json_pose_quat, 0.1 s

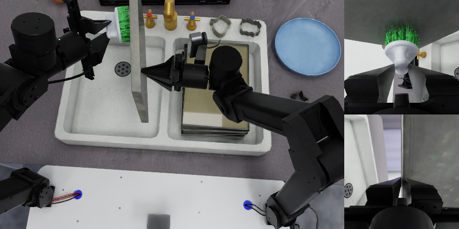R 291 48 192, 4 100 -1, 2 1 100, 2. L 352 131 269, 77 -50 -40, -49 -5 -87, 23. Camera -14 -32 816, 31 2 -95, 7 -100 1
{"right": {"position": [0.291, 0.048, 0.192], "rotation": [0.009, 0.020, 0.710, 0.704], "gripper": 0.002}, "left": {"position": [0.352, 0.131, 0.269], "rotation": [0.182, -0.509, 0.664, -0.517], "gripper": 0.023}}

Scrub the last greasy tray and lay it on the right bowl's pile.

{"right": {"position": [0.289, 0.048, 0.192], "rotation": [0.006, 0.015, 0.710, 0.704], "gripper": 0.000}, "left": {"position": [0.316, 0.120, 0.287], "rotation": [0.189, -0.488, 0.660, -0.539], "gripper": 0.000}}
